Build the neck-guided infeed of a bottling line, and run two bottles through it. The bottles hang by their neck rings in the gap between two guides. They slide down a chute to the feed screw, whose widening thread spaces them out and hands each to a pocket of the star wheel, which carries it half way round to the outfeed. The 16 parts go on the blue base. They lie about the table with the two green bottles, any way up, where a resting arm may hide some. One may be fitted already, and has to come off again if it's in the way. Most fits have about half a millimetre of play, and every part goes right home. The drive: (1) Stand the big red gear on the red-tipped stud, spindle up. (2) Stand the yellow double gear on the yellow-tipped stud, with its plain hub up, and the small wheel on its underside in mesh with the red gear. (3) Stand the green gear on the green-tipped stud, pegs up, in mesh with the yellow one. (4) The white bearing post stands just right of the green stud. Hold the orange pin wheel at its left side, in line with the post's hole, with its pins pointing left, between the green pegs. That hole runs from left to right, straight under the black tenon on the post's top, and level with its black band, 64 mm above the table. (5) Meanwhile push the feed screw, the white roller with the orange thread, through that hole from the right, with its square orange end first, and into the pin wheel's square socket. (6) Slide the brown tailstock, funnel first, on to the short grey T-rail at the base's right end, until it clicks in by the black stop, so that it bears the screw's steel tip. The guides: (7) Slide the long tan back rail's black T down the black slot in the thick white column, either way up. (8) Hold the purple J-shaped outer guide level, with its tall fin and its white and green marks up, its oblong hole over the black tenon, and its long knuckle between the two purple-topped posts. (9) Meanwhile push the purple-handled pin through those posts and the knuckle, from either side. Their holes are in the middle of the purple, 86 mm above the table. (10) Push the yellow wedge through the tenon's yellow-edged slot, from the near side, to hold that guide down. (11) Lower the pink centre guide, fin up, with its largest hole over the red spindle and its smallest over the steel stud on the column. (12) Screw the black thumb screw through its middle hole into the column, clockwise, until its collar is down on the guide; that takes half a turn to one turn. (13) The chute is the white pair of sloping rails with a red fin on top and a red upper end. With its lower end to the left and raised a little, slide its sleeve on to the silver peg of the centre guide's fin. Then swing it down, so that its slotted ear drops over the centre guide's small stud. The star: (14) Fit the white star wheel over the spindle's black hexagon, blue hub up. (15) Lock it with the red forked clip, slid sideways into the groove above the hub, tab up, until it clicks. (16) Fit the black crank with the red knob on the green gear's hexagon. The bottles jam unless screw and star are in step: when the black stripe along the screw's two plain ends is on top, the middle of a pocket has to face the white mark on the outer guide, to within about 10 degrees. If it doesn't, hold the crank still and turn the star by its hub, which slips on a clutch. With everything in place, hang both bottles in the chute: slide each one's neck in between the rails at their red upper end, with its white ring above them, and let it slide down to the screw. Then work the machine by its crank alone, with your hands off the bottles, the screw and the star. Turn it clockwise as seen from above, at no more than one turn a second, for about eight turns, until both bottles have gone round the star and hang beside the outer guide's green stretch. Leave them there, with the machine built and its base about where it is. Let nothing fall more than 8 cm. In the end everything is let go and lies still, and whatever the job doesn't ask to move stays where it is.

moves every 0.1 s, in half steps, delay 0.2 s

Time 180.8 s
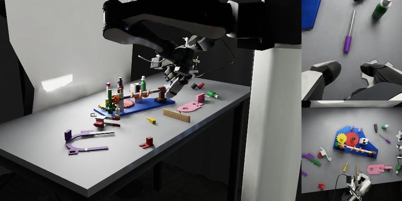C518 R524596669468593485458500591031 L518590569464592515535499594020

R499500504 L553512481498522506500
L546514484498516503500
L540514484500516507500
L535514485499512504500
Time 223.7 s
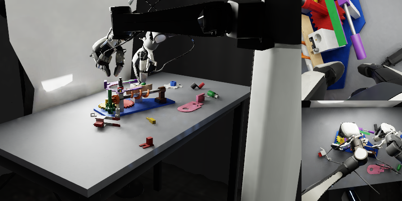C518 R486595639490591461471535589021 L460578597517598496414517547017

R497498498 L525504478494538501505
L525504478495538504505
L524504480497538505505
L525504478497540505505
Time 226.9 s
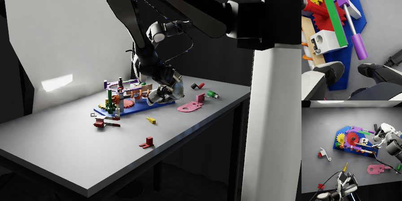C518 R486595639490590458474538589022 L503595559452579539578518561026

L503528500504506501500
L500526500
L497518505504504501500
L498516503
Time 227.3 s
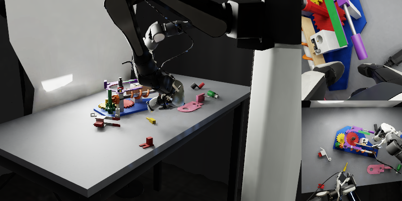C518 R486595639490590458474538589022 L503601559453576544580517557026

L498514503503502502500
L498514503
L499514502
L498512503
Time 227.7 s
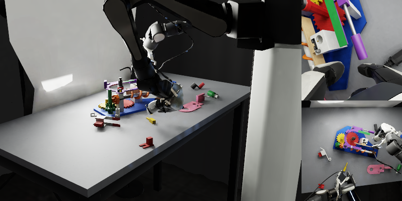C518 R486595639490590458474538589022 L503604559453575547581517556026

L498508503
L498506503
L499504502
hold
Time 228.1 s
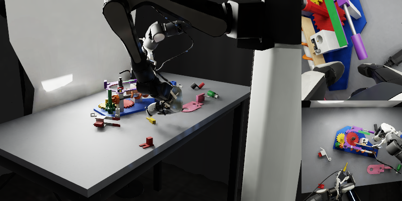C518 R486595639490590458474538589022 L502606560453575547581517556026

hold
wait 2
R494498498
R490496497
R489496495502502501500
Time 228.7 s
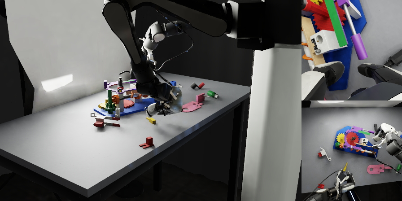C518 R486595639490590458474538589022 L502606560453575547581516556026

R489496492
R488498489
R490498490
R490498490
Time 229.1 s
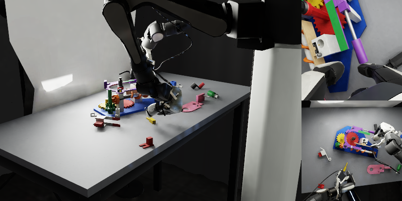C518 R484594638489591459474537589022 L502606560453575547581516556026

R487496491
R485496490
R483496486
R481498482
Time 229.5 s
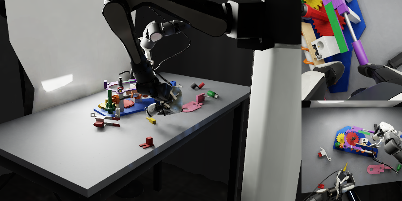C518 R483594638490591460475536590022 L502606560453575547581516556026

R481498482
R479496478
R500500500500500500500
hold
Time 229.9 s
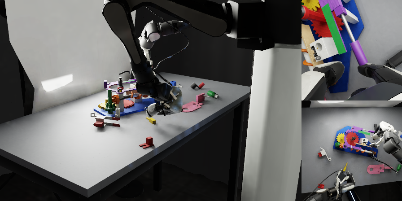C518 R483594639491592461477536590022 L502606560453575547581516556026

R497500498
R497500498
R497500498
R496498492498496503500
R495498489494494505500
R491498489495496507500
R486496488
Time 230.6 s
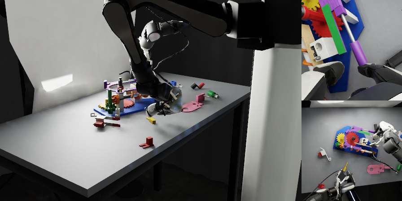C518 R483594638491592461476536590022 L502606560453575547581516556026

R485496487
R481496482
R476496478
R479496478
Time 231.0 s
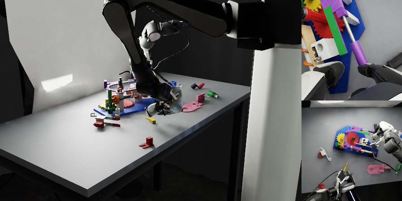C518 R482594638490591460476537590022 L502606560453575547581516556026

R474496474498496503500
R470494469497496505500
R470494469495496507500
R468494465495494507500
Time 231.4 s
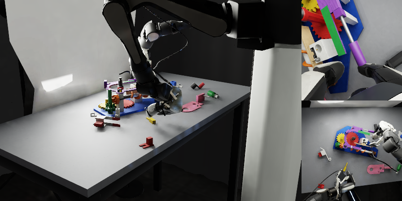C518 R482594639492592461478536591022 L502606560453575547581516556027

R500500500500500500500
hold
R496498495
R495500494
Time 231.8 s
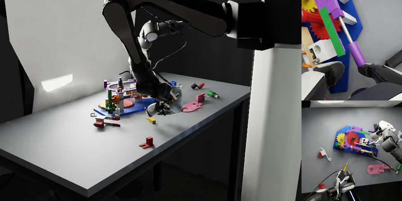C518 R482594639492592462479536591022 L502606560453575547581516556027

R495500497
R499500494
R502500494
R499498492
R494496491
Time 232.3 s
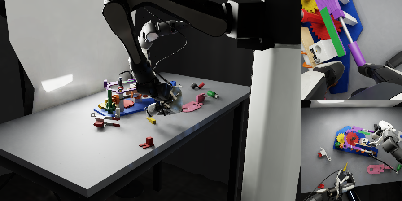C518 R481594638492592461478536591022 L502606560453575547581516556027

R493496493
R490498490
R490500490
R493500493
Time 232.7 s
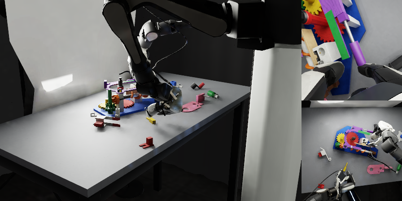C518 R480594636491592461477536590022 L502606560453575547581516556027

R498500496
hold
hold
R503502502
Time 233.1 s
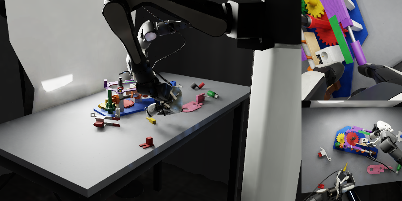C518 R479594635491592461477536590022 L502606560453575547581516556027

R503500502
R503500502
hold
R497500498
R495500494
R490500490
R489500487
R486500482
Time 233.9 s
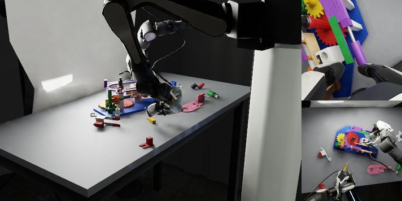C518 R479594635492592461478536591022 L502606560453575547581516556027

R482498480
R484498481
R481498479
R477498474
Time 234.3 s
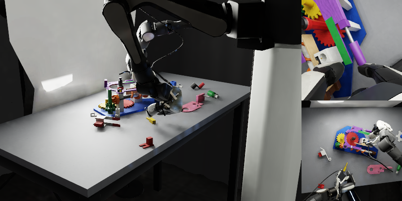C518 R479594635493592462480536591022 L502606560453575547581516556027

R478498475497496505500
R475498473497494505500
R473498469497494505500
R469496464495494507500
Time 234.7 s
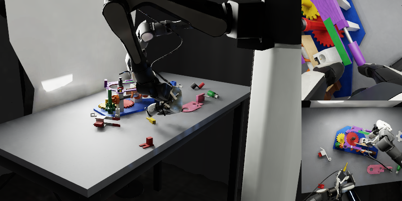C518 R478594636494593463482535592022 L502606560453575547581516556027

R466496461495494507500
R500500500500500500500
hold
R496500495
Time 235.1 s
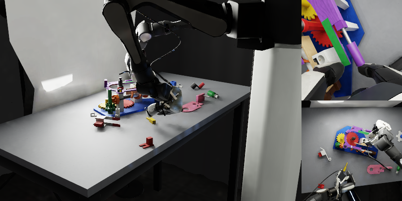C518 R478594636495593464483534592022 L502606560453575547581516556027

R495500497
hold
hold
hold
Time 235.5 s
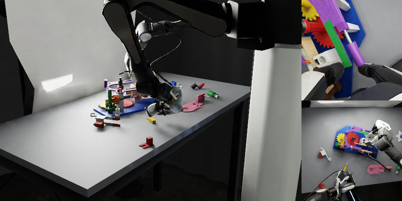C518 R477594635494593464482535592022 L502606560453575547581516556027

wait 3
R506500502
R512500504501502498500
R512500504
R510502503
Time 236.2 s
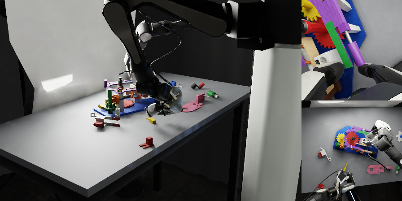C518 R477594634494593463481535592022 L502606560453575547581516556027

R509502501
R504500498
R498498496
R495498497
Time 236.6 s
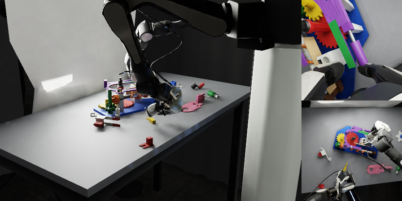C518 R478594633494593463482535592022 L502606560453575547581516556027

R490498493
R490498490500498500500
R491500491
R490500490
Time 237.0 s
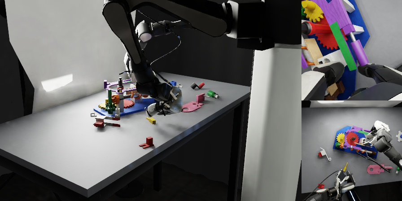C518 R477594632494593463482535592022 L502606560453575547581516556027

R488500489
R486498488
R486498488
R486498488
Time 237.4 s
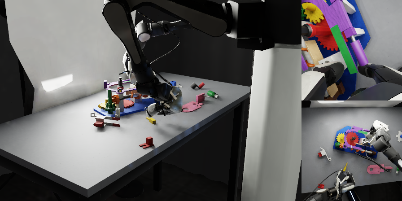C518 R476594632494593463482535592022 L502606560453575547581516556027

R488498486
R491500489
R496500492
R495500494
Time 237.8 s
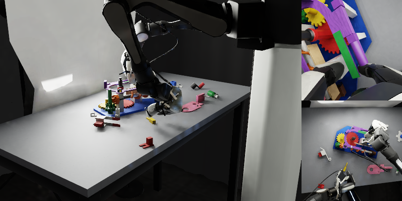C518 R474594630495593464482535592022 L502606560453575547581516556027

R496498495
R496498495
R496498495
R495500497
R495498497
R498498496
R498500496
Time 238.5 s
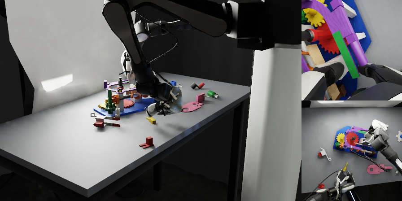C518 R474594631495593464483535592022 L502606560453575547581516556027

R498500496
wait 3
R510480503 L498512503
R523460509500502500500 L495526504
R537440514502500501500 L494530505
R544428517503496502500 L494526505
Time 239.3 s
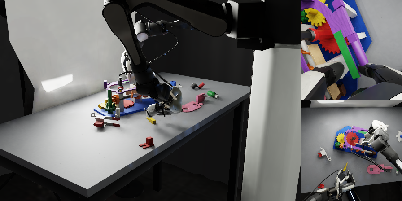C518 R475592630494593464481535592023 L502608560453575547581516556027

R541456524 L497514505
R563490532507498497500 L499510502
R585510533510496497500 L499508502
R592516529510494497500 L499510502
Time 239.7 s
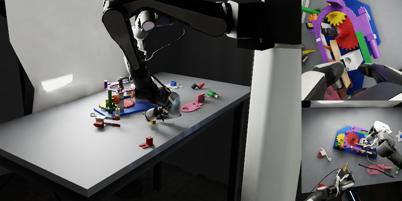C518 R478581627492593463473533591023 L501611561453575547581516556027

R598518530511492498505 L498508503
R600518532513490499505 L499506502
R606522531512488501500 L499506502
R606522531512488501505 L499504502
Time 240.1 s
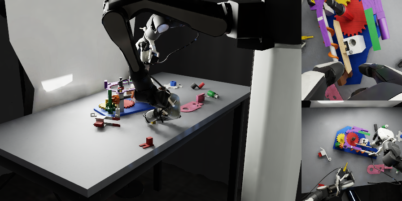C518 R490583626493594466465529589024 L501613561452575547581516556027

R605520532514488500505 L500504500
R605520532514488500500 L500504500
R576514532511494498500 L500504500
R577514533511494498505 L498504499498502499470
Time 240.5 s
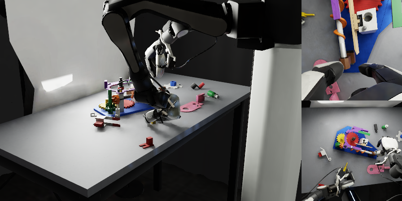C518 R506586625492595471451522584025 L500613562453574548581516556027

R582514529513490502505 L498504499498502499470
R599518523513488502505 L497502500499500502484
R576514527511494498500 L500500500500500500493
R577512533514494498500 L501502498500500500493
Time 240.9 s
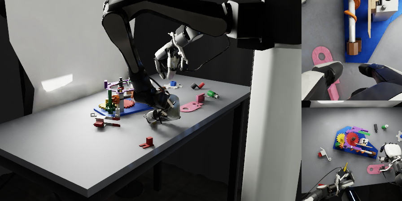C518 R518588623491596474441516579025 L500614562453575547582516555012

R581512531515490503500 L500500500500500500493
R598516525516488502500
R605518528517488497500
R603516531518490498500
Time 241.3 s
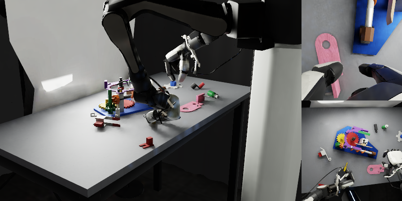C518 R529590622489597476433510573025 L500614562453574547582516555012

R579512534517494497500
R576512534518494496500
R568508531516494499500
R559508532515496496500
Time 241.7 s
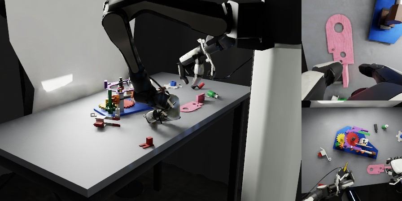C518 R541593622489597479427506568025 L500614562453574547582516555012

R541516532514498498500
R526520528514498500500
R521522522513498499500
R511522515508498499500
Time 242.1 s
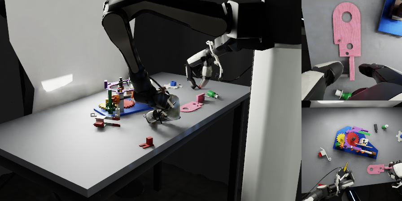C518 R549595623489598482424503565025 L500614562453574547582516555012

R504518515509498501500
R501514516509498501500
R501514516507498500500
R500514517507500500500
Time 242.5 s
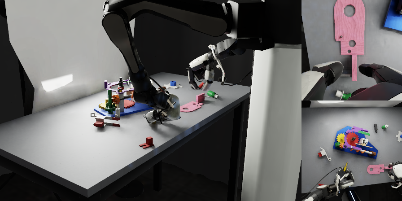C518 R551599623489598483423502564025 L500614562453574547582516555012

R499512519507500500500
R498510516507500500500
R498506516506500502500
R498504516506500502500
